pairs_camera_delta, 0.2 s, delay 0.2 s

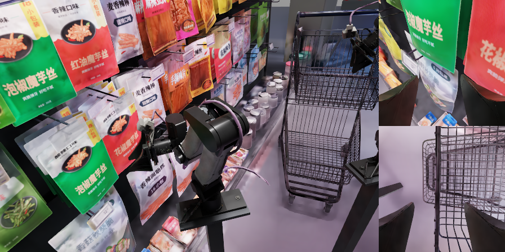R 708 -258 1034, -49 53 68, 37 -58 72, 66. L -195 123 808, -97 23 -10, -21 -53 82, 56. Camera 1431, -12 -81 -58

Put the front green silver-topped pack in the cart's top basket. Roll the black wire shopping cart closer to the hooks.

R: position x=-16 y=+36 z=+31 rotation rx=-1.0 ry=+0.8 rz=+1.0 grip=-2 | L: position x=-41 y=+3 z=+20 rotation rx=-0.2 ry=-4.1 rz=-2.4 grip=+1
